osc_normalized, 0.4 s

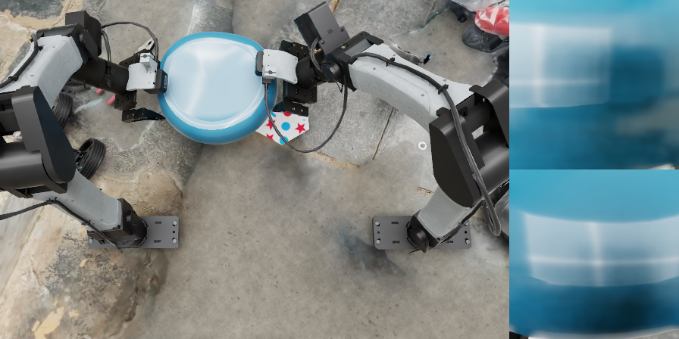R 307 -8 84, 4 59 -81, 100 -2 4, 98. L 297 248 72, -3 -62 -78, -100 4 1, 98. Camera 2 6 872, 16 4 -99, 0 -100 -4

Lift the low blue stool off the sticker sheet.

[0.006, 0.103, 0.059, -0.008, 0.001, -0.013, -1.00, 0.008, -0.107, 0.054, 0.009, 0.002, 0.009, -1.00]
